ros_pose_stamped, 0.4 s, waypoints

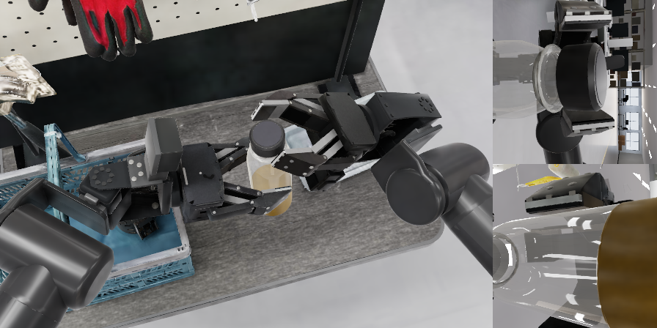R 427 -49 385, -7 88 47, -100 -8 0, 59. L 421 -54 290, -4 -98 -18, -100 4 0, 54. Camera 149 59 921, 42 -12 -90, -27 -96 0
right_pose: {position: {x: 0.4267, y: -0.0491, z: 0.3852}, orientation: {x: -0.379, y: 0.349, z: 0.630, w: 0.581}}
right_gripper: {position: 0.0593}
left_pose: {position: {x: 0.4208, y: -0.0538, z: 0.2903}, orientation: {x: 0.531, y: -0.553, z: 0.443, w: 0.464}}
left_gripper: {position: 0.0538}

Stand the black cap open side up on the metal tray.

right_pose: {position: {x: 0.4264, y: -0.0488, z: 0.3847}, orientation: {x: -0.380, y: 0.348, z: 0.629, w: 0.581}}
right_gripper: {position: 0.0603}
left_pose: {position: {x: 0.4218, y: -0.0504, z: 0.2894}, orientation: {x: 0.537, y: -0.564, z: 0.437, w: 0.451}}
left_gripper: {position: 0.0122}
